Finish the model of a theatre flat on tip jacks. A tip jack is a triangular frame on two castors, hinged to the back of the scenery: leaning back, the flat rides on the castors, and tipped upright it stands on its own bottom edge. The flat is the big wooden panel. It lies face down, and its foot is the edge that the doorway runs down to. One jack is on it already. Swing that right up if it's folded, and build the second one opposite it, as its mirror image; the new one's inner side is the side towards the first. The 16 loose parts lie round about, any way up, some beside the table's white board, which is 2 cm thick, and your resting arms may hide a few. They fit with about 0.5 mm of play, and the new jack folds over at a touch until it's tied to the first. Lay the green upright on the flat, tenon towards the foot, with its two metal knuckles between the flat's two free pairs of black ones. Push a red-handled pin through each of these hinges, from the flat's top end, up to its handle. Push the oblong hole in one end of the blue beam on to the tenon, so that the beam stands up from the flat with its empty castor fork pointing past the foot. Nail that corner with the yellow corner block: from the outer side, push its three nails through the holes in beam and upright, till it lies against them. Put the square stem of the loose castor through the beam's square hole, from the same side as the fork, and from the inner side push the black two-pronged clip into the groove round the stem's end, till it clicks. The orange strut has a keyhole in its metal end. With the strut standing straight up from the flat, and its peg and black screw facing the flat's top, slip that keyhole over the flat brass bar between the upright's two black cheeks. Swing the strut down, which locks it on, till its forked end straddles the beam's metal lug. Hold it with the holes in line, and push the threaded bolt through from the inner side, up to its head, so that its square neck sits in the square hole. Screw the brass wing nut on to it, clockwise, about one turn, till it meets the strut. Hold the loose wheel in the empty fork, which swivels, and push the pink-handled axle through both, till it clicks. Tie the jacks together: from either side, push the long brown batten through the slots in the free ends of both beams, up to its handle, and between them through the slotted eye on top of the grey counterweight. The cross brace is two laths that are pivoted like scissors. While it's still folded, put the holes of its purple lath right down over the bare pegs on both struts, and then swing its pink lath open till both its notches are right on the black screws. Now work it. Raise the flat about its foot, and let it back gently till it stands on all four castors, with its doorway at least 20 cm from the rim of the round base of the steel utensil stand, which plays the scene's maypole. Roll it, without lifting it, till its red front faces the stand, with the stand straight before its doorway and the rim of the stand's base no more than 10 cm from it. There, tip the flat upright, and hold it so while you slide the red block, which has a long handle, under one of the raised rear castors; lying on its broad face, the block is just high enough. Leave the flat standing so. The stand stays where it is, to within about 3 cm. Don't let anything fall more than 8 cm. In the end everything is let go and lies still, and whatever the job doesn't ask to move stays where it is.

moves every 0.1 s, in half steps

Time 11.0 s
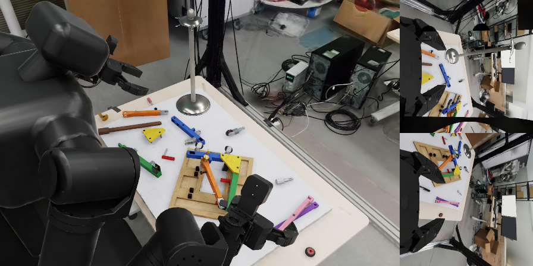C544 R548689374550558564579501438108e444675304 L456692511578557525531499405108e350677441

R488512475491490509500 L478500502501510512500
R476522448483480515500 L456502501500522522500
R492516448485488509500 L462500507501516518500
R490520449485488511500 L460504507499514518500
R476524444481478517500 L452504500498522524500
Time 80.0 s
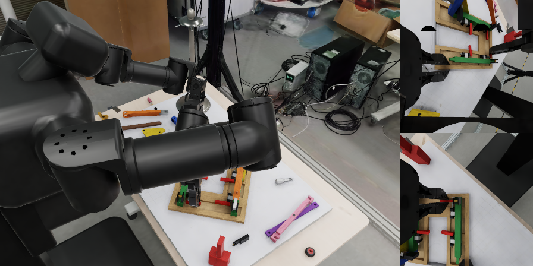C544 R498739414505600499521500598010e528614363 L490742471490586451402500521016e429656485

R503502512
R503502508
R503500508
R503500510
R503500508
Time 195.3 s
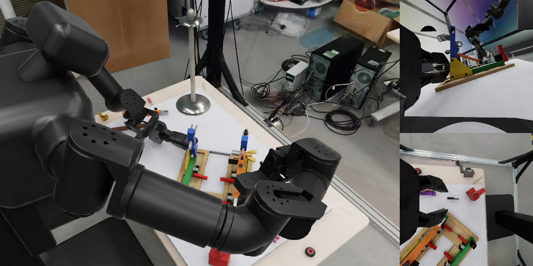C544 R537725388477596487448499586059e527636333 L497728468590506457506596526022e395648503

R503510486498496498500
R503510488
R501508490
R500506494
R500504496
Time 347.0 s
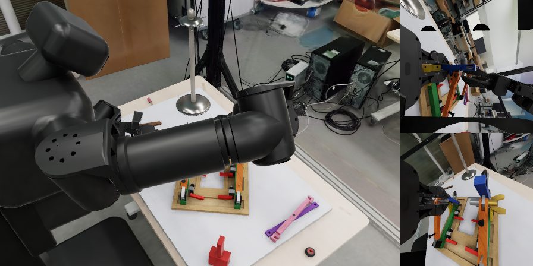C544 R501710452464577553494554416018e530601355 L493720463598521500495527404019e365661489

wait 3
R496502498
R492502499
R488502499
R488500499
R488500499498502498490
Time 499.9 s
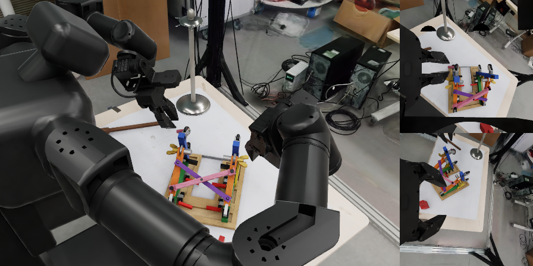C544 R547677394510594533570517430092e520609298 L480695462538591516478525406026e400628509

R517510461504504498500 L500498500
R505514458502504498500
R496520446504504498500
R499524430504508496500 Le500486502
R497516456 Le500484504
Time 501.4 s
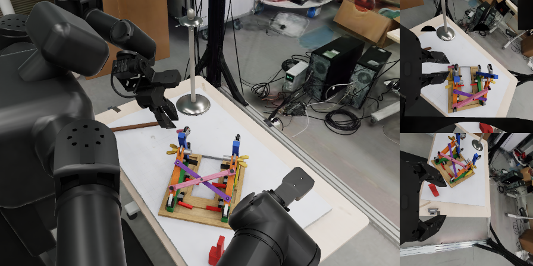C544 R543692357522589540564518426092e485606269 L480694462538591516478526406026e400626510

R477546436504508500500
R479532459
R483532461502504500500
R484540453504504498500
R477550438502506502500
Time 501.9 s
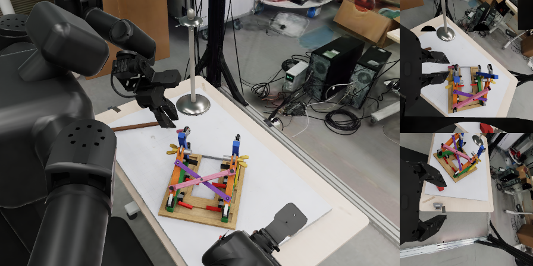C544 R540701345525587542562519424092e471604265 L480694462538591516478526406026e400625510

R481534463
R483534461502506500500e474486496
R486540451506506498500e466486497
R473554436504506502500
R483536457
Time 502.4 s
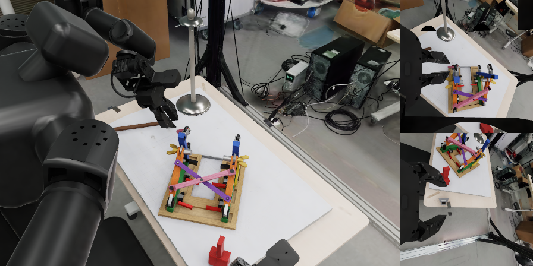C544 R537709334528585544560520423092e464603264 L480694462538591516478526406026e400625510

R484546479
R487564489502504500500
R481572489
R483546493 Le500488502
R490536507 Le500488502
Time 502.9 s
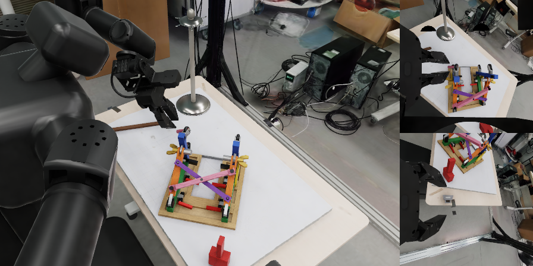C544 R534721332529585544558521421092e465606264 L480694462538591516478526406026e400624510

R495536514
R491536515
R493530511
R495524508
R496520506
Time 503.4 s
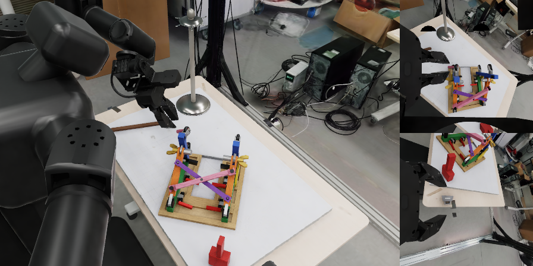C544 R534728335529585544558521422092e470610265 L480694462538591516478526406026e400623510

R496518504
R496516504
R496516504e518500505
R496516504e518500505
R490518501
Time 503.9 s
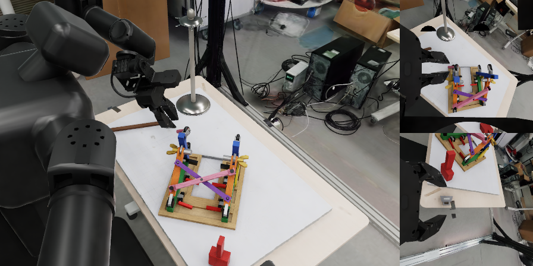C544 R534730336529584545559521422092e474611265 L480694462538591516478526406026e400623510

R492512499
R496506498
R498504498
R498504498
R498504498
R498504498
hold
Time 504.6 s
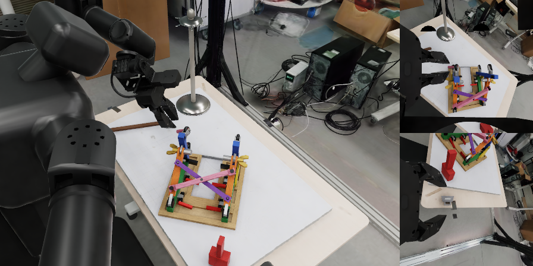C544 R533731336529585544558521422092e474611266 L480694462538591516478526406026e400623510

hold
hold
hold
R501524508500504500484
R501542514502506500484
R495544516502502500487
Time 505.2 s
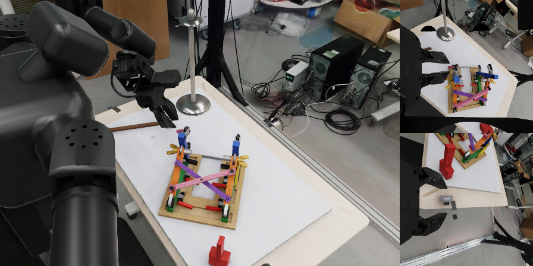C544 R534736338531584544556521420080e478614267 L480694462538591516478526406026e400623510

R497534510500502500495
R499528510
R501522508
R500518506
R498514504
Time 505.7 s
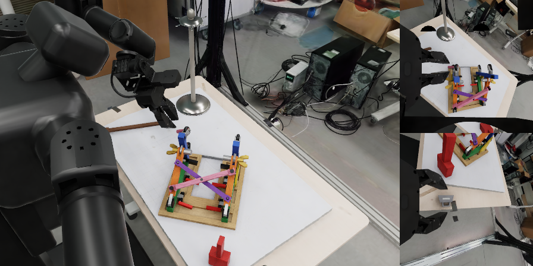C544 R534742340531584544556521420077e485617269 L480694462538591516478526406026e400623510

R498512504
R500512504
R500512504
R500512504
R500510502e521500510
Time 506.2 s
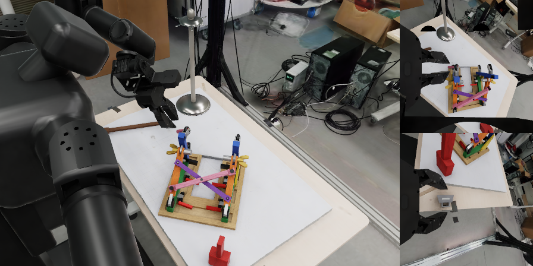C544 R534745341531584544555522420077e489618271 L480694462538591516478526406026e400623510

R500504502498500500460e515498507
R498502498498500500460
R502496504502500500460
R502496506502500500460
R502498504500500500460
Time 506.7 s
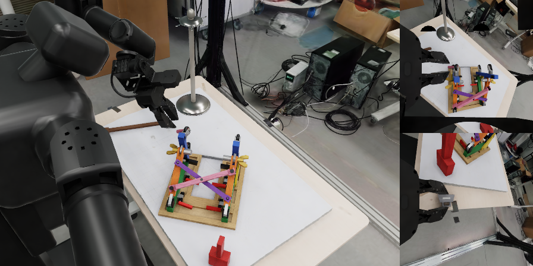C544 R533746341531585543555521419044e490618272 L480694462538591516478526406026e400623510

R504498504500500500460
R504498504500500500460
R502498502
R502496502
R504496502
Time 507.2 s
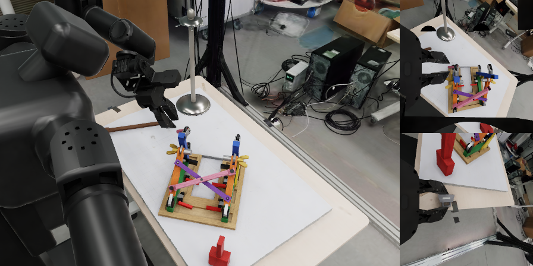C544 R533746341530585543555521419044e490618272 L480694462538591516478526406026e400623510

R504498502
R504498502
R504496502
R502496502
R502498502
R504498502
R504498502
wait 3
R502482502 L486506507500498496540
R502468502 L475510514498496494540
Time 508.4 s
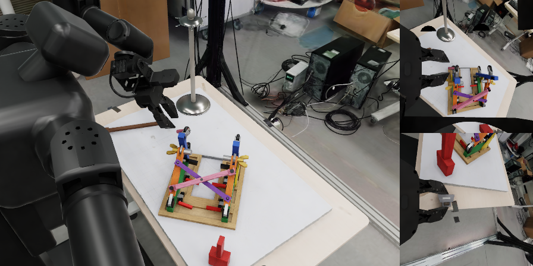C544 R533745340530585543555521419044e489617271 L478695463540590517480526406044e397623511

R504464504 L469514508496496496537
R504470504 L476510506498498496519
R502476504 L480510504498498496508
R502480504 L484508503
R502482504 L486506503498500498500
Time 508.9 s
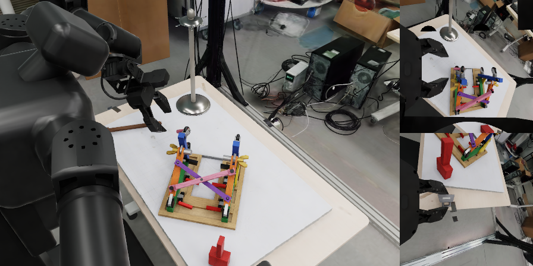C544 R534739340530585543555521419044e483615268 L473697465543589516483525405071e387624511

R502484504 L488506503
R502484504 L488506503498498498500
R502484504 L488506503
R502486504 L490504503
R500492504 L494502498
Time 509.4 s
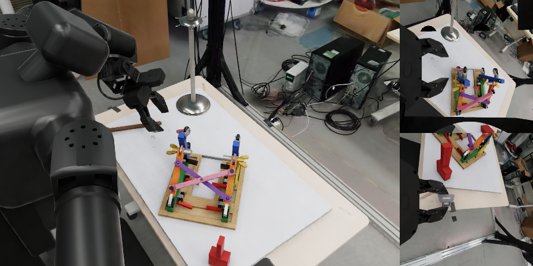C544 R534736341531585543555521419044e481614268 L471698467544589515484525404071e382625510

R500496502
R500496502
R502496502
R502496504
R502498504
R500498504
R500498502
Le492530495
Le489558487
Le491570483
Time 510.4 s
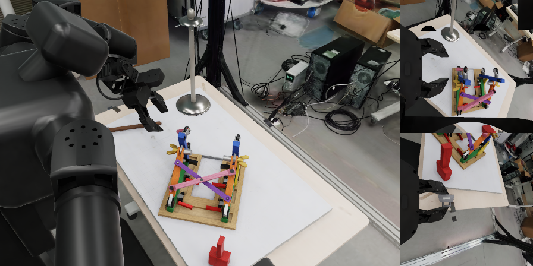C544 R534736341531585543555521419044e481614268 L471698467544588516484526405071e382631509

Le492572479
Le494572474
Le498570472
Le500568470
Le501564466
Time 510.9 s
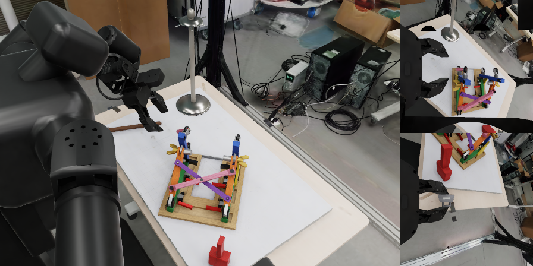C544 R534736341531585543555521419044e481614268 L471698466544588516484525405071e382648503

Le504554470
hold
hold
hold
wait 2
L477512512497496492500
